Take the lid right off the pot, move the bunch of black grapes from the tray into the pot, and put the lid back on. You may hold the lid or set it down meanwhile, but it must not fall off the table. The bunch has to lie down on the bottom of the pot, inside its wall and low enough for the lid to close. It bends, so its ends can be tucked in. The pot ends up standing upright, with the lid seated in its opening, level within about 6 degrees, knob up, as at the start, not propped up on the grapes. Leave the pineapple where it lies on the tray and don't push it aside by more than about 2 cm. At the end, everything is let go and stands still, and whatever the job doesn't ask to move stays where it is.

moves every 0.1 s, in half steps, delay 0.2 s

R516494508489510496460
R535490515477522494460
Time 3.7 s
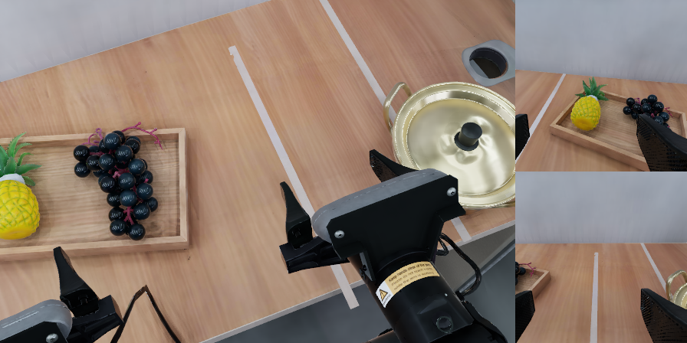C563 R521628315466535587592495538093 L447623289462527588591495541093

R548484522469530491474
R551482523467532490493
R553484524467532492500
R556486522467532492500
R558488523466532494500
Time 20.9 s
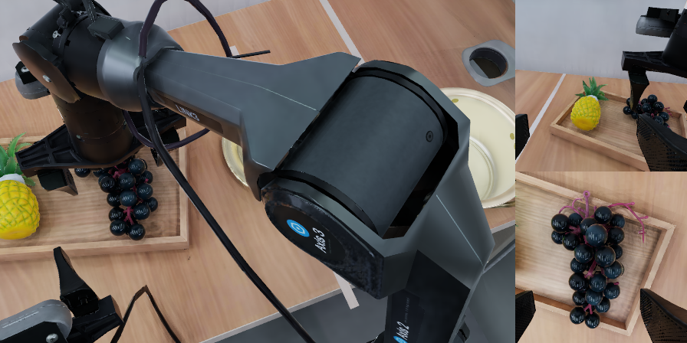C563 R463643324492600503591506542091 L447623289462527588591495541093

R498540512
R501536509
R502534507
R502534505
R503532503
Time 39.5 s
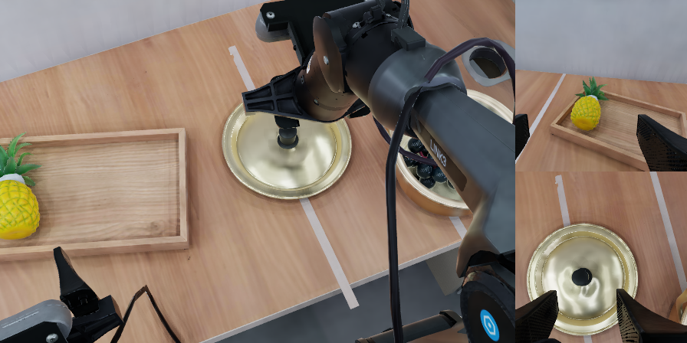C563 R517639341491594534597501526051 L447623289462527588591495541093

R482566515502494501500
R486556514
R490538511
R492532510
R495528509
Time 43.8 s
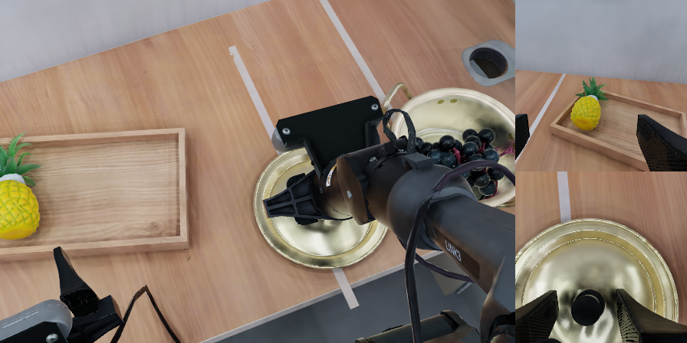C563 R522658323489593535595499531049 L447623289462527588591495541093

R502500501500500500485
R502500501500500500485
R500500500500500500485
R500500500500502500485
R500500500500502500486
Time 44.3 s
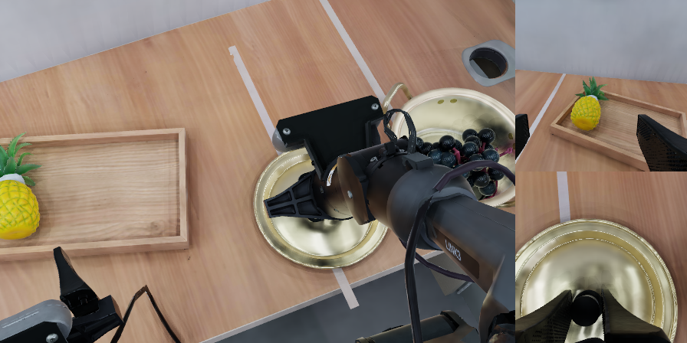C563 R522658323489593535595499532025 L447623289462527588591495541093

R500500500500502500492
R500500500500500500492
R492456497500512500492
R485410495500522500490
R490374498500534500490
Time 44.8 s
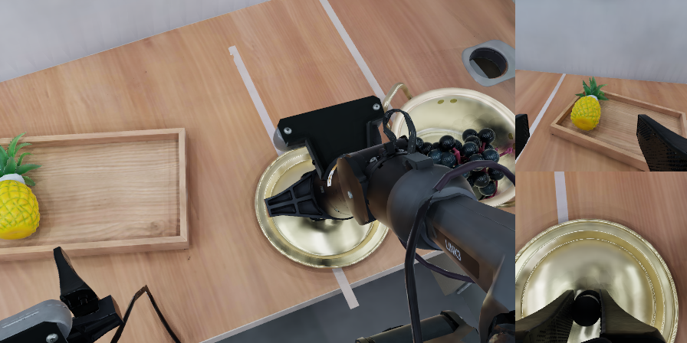C563 R522658323490593535595499530023 L447623289462527588591495541093

R499358502501538498490
R536380507500542500490
R570404513500542500490
R587444517498536499490
R587472519498528499490
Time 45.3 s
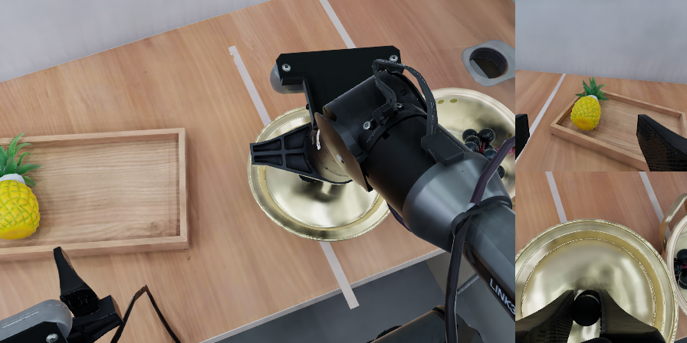C563 R523635324498593537600499507023 L447623289462527588591495541093

R582486521500522500490
R554492515502514501490
R555492520502514501490
R563492527503516503490
R576490532503518503490
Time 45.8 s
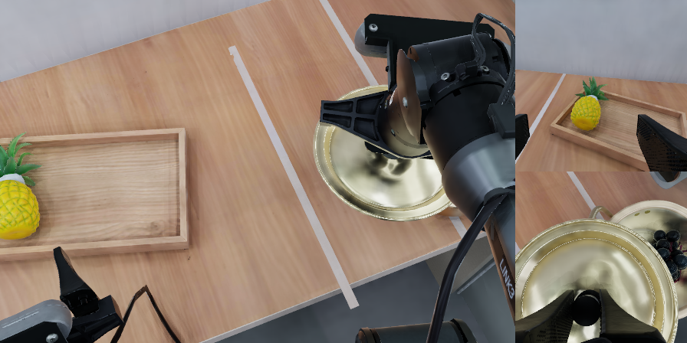C563 R539631327507593535599497488023 L447623289462527588591495541093

R554490526504512501490
R555490524504514501490
R564492528504516501490
R576492530504520499490
R556492527504514499490
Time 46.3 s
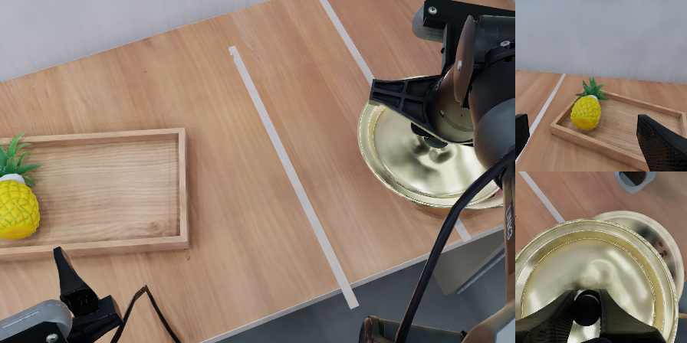C563 R553631331510594533597498475023 L447623289462527588591495541093

R536510519506508500490
R521526514504504499490
R513534511
R510534508
R506520506
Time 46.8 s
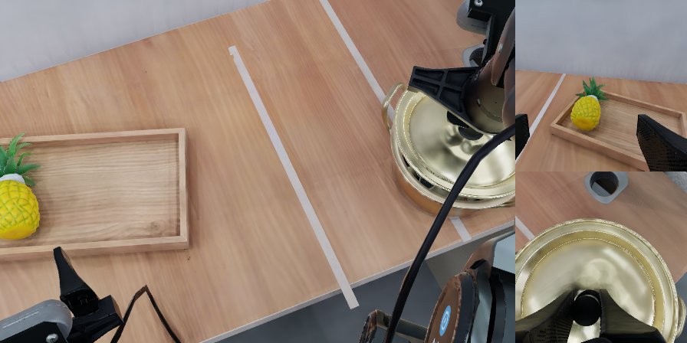C563 R562633335514593533594498467023 L447623289462527588591495541093

R504514506
R502512505
R501514504
R501516504
R501516504
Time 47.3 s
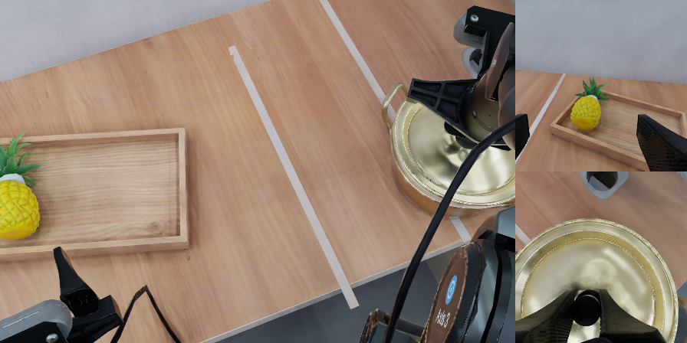C563 R563639335514593533594498467023 L447623289462527588591495541093

R501516504
R501510504
R500508500
R499508497
R499508497
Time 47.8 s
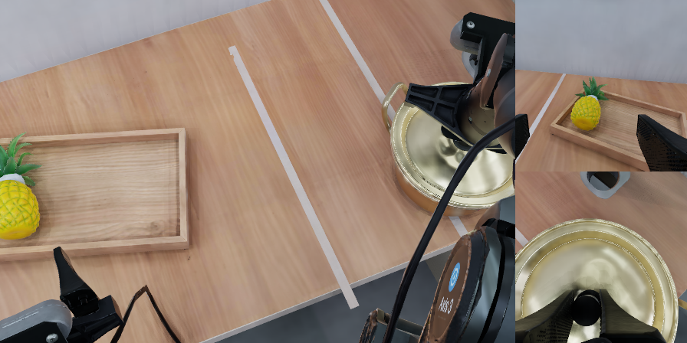C563 R563641336514593534594498467023 L447623289462527588591495541093

R499506497
R499506497
R499508497
R499508497
R499506497
R499506497
R499508497
R499508497
R499506497
R499506497
R499506497499502504529
R499508497499502504529
R499506497499502502518
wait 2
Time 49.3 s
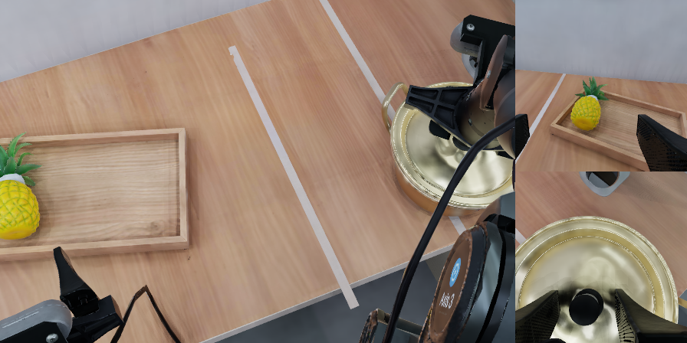C563 R563642335514593534594498467049 L447623289462527588591495541093

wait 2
R494464487
R488428474
R483398464
R483388460
R488424470
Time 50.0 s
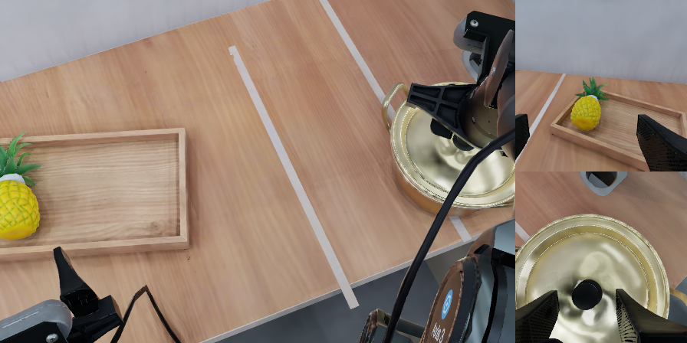C563 R563637333514593534594498466050 L447623289462527588591495541093

R490462481
R495486492
R496490499
R496490499
R496490501
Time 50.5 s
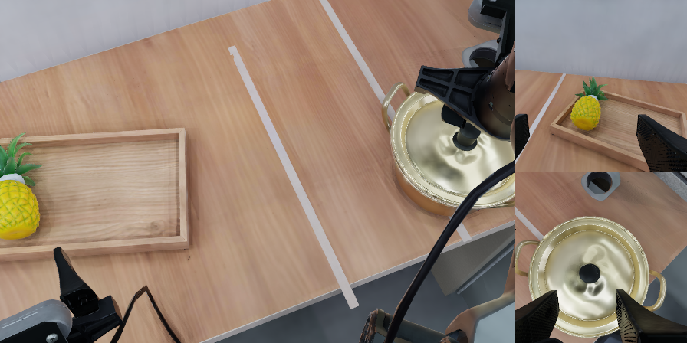C563 R561626329514593533594498465050 L447623289462527588591495541093

R496490501
R498490499
R498490499
R497490501
R496490501
R498490499
R498490499
R498490499
R496490501
R496490501
R498492499
R497492501
R497492501
R497492501
R498494499
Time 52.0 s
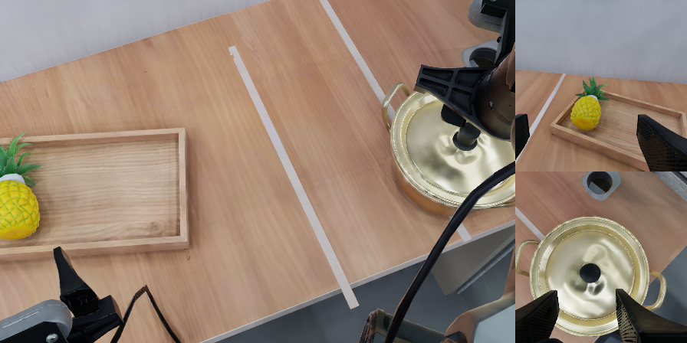C563 R561626329514593533594498466050 L447623289462527588591495541093

R498494499
R497494501
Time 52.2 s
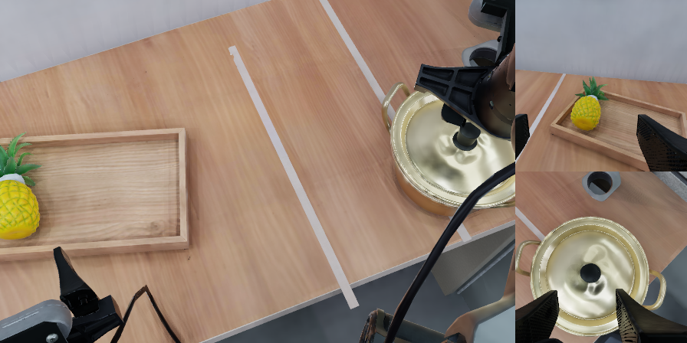C563 R561625329514593533594498465050 L447623289462527588591495541093

done
